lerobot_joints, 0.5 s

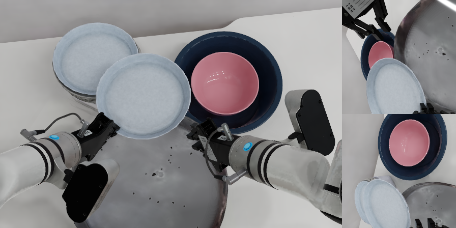R joints 139 89 -53 120 -33 -38 132, 354 -17 237, 44 39 -81, -76 -31 -56, 14. L joints -64 -55 -7 -102 125 -10 47, 406 127 200, 42 -45 -79, -54 57 -62, 4. Camera 167 54 939, 32 -5 -95, -14 -99 0
{"right_j1.pos": 138.9, "right_j2.pos": 89.5, "right_j3.pos": -53.2, "right_j4.pos": 119.9, "right_j5.pos": -33.4, "right_j6.pos": -38.3, "right_j7.pos": 132.5, "right_grip.pos": 23, "left_j1.pos": -63.5, "left_j2.pos": -55.2, "left_j3.pos": -7.4, "left_j4.pos": -102.3, "left_j5.pos": 124.7, "left_j6.pos": -9.9, "left_j7.pos": 47.3, "left_grip.pos": 6}

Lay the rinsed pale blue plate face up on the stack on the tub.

{"right_j1.pos": 133.6, "right_j2.pos": 80.3, "right_j3.pos": -57.8, "right_j4.pos": 124.1, "right_j5.pos": -41.2, "right_j6.pos": -39.9, "right_j7.pos": 127.6, "right_grip.pos": 24, "left_j1.pos": -90.1, "left_j2.pos": -61.3, "left_j3.pos": 33.0, "left_j4.pos": -83.9, "left_j5.pos": 117.8, "left_j6.pos": 19.3, "left_j7.pos": 30.0, "left_grip.pos": 0}
